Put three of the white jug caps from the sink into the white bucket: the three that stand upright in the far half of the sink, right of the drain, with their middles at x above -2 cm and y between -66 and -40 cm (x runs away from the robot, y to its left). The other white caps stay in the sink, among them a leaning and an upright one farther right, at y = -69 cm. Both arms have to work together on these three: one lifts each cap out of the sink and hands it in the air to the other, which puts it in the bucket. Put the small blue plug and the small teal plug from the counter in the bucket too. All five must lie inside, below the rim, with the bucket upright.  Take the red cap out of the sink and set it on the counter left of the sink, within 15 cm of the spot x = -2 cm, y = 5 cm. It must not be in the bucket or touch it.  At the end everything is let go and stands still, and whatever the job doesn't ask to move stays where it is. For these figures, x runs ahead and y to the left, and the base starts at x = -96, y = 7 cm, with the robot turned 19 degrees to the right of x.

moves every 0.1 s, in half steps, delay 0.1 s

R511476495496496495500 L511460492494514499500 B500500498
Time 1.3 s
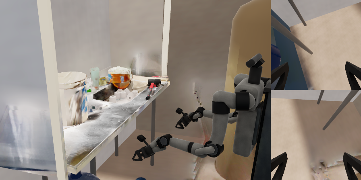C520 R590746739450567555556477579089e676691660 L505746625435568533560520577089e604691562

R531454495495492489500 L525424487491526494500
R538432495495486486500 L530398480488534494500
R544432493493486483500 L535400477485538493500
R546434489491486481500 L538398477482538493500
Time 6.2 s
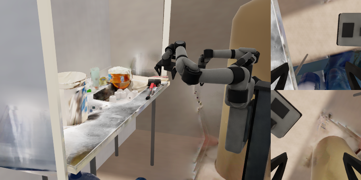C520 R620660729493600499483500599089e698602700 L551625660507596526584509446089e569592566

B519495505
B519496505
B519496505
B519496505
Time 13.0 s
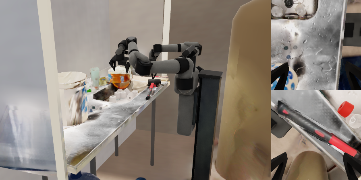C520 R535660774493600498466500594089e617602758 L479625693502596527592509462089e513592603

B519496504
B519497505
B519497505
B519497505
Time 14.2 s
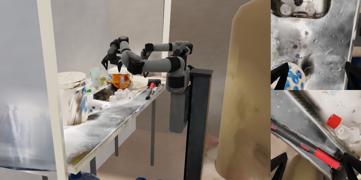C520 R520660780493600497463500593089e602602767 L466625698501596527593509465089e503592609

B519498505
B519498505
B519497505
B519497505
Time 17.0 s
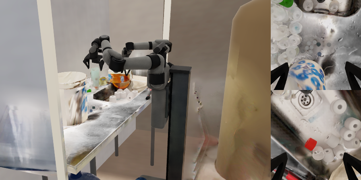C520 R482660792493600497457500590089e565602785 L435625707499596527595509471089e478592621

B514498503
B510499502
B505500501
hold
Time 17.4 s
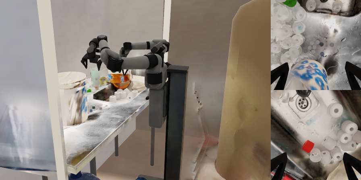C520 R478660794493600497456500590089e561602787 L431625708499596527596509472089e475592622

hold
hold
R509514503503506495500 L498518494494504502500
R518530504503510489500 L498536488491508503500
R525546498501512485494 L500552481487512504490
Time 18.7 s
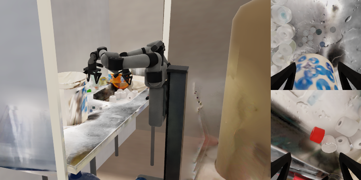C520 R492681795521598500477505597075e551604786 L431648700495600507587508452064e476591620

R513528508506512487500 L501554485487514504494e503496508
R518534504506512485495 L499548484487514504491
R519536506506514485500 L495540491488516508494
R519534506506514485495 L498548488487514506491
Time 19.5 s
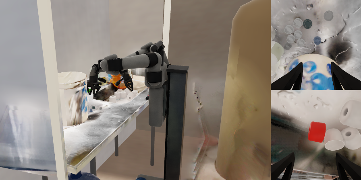C520 R500696797539592502494500600066e539606784 L430669692489599490577502437042e475594621

R513524502e487496492 L497528499
R508520504502502499500e486488490 L496530499499504503500
R506518506 L499536496
R501512502 L502526499
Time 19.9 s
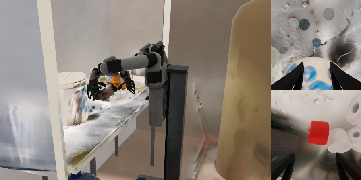C520 R504702797543590501496501600066e537607783 L430675691488598488576501435041e474596621

R505512503 L499516503
R508514504e489490491 L496516501
R508512504e486488490 L498520501
R499506504 L500520500
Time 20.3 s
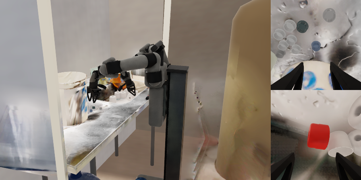C520 R506706797544590501496500600066e536608783 L429679690488598488576501435041e473598621

R488502502 L501518502
R498508501 L501518502
R503508503 L501514502
R503504503e491492492 L499508503
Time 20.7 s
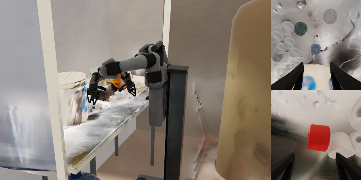C520 R505707797543590501496500600066e535607782 L429682690488598488576501435041e472600622

Re491490492 L499504503
R495494504
R489494499
R494496500
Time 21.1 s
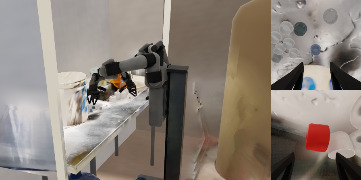C520 R506708798543590502496500600066e534606781 L429682690488598488576501435041e472600622

hold
hold
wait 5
R506518500 L498512501498502501500
R513536500 L496524499
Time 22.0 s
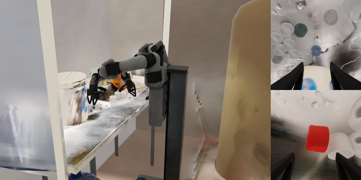C520 R505708798542591502496500600066e534607781 L429683690487598488575501434041e472600622

R523546499 L499534498
R527546499 L499532498
R526544502 L497530497
R526542502 L497528497
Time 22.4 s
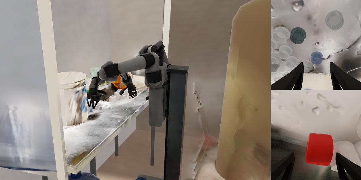C520 R508716797541591501497501600066e534610782 L428689690487598487575501433041e471603623

R521532501 L499522496
R517520501 L499514498
R509508501499500498464 L498504501499500498465
R505502503501500497464e492496496 L498500501499500498465
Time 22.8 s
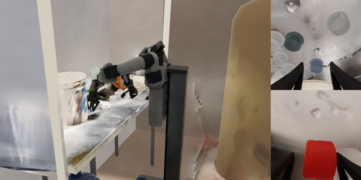C520 R511721797541591500497501600060e534613783 L428694689487598487575501433034e470606623

R505502503501500497476 L500498500500500500480
R502502499500500500479 L503498501500500500488
R502502499500498500480 L503496501500500500488
R502500499500498500480 L502496499500498500488
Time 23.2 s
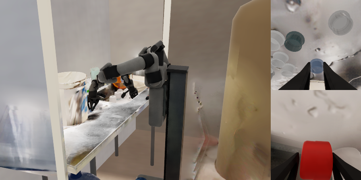C520 R511721798542591501497500600051e533612782 L427694689487598487574501433020e470605624

hold
R487470500 L504464505
R473438501 L509430510
R461414502 L509404514
R456410502 L501398510
R470444499 L501440502
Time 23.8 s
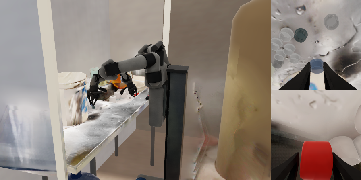C520 R507711798543590500498501600051e533608781 L430682692487598487574500433020e471601623

R487478498 L499478498
R501498497 L503498497
R504498499 L505500496
R504498499 L505500496
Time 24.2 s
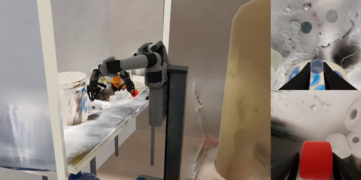C520 R503706798541591501498500600051e533605780 L429676693486598487574502433020e473597623

R503498497 L503498497
hold
hold
hold
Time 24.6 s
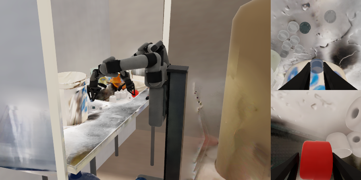C520 R504705798542591501497500600051e534604780 L429677692487598487574501433020e473597622

hold
R496460489499494503490 L500460500504496499490
R491422478497486503490 L501422502506492498490
R480390477498482507490 L492386509509490503490
R476380485501480510490 L492378509510488505490
R477386468497476509490 L499384504509488503490
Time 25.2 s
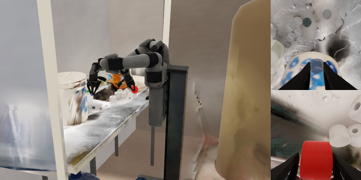C520 R502691793541591503486503599051e538595777 L431662692490599490578502438020e476592620

R475394456496474508490e530418450 L499384504511488503490
R472422454497478509490e517434455 L497396505509490503490
R465446459499478511490 L497412503507492502490e531456505
R471462457496480508490 L499422503506492500490e530458509
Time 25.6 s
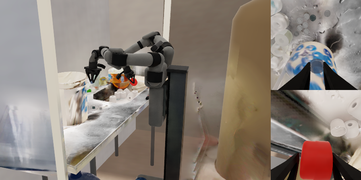C520 R499674785536593507471504596051e543582770 L431642693490599496583506445020e482584619

R481474460495484504490 L492416501508492504490
R482480466497486505490 L491418499508494504490
R481484466497486505490e496476476 L488420496507492502490
R477486463497484505490e494476475 L477428480509490501490
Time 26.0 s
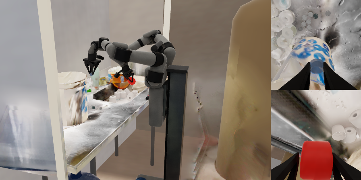C520 R496670777534594508460506592051e544579767 L430628692491600499587508451020e487578619

R473486463500482506490 L469434470511490501490e528474497
R477488470500486506490 L470450468509492501490e529474499
R476492459497484505490 L468460468506494504490
R471494451496480506490 L465470470506496504490
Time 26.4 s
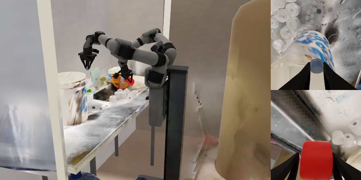C520 R494669770531594510451506587051e542576764 L425617686492600504590509458020e491575618

R468498441494478508490 L460480463505494503490
R470498442496478508490e485486480 L458486457507494502490
R471500444496478506490e482486478 L460492454504494501490e509496497
R470496447498478507490 L458494455504494501490e508494499
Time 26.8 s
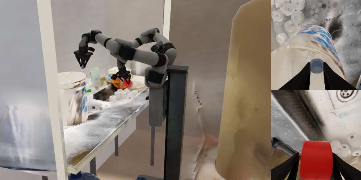C520 R488669759526596511439507579051e539575762 L419614679491599507592511462020e492575616

R472498446496480508490 L459494459505494503490
R470498442494478506490 L462488466506498504490
R472500442496478506490 L458492463506498504490
R472502442496478506490 L456498456505494503490
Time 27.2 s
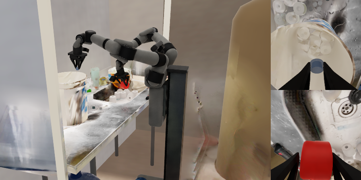C520 R483669749521597513428506569051e536574759 L412614670491599510593512465020e492576616

R472502442496478506490 L455498454505494503490e495500504
R475502443496480506490 L458494457503496503490e496498508
R474502441496478506490 L460496461503494503490
R474502439493478504490 L463492472503498503490
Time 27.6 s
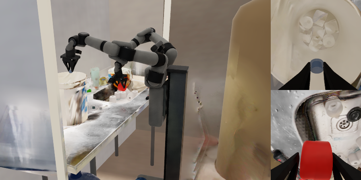C520 R479670738516598513419505558051e531574757 L404614659491599512595512472020e491577615

R472500442496478506490 L477496487
R471500444496478506490 L489502493
R472500442496478506490
R472502442496480506490 L497496503
